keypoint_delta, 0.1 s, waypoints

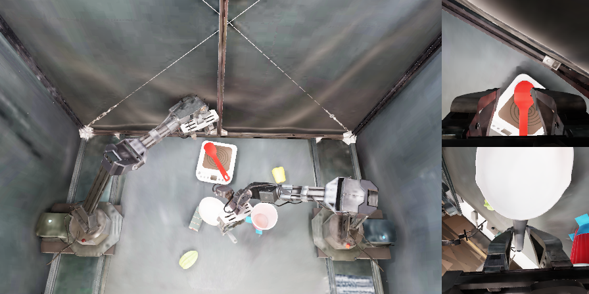R 46 1133 198, -36 82 -43, 73 54 42, 24. L -57 1119 580, -1 100 2, 88 -1 47, 43. Camera 1233, 2 90 42, 100 -2 0

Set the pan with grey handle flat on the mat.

R501495444554535522520502506 L500501500504500502496500498
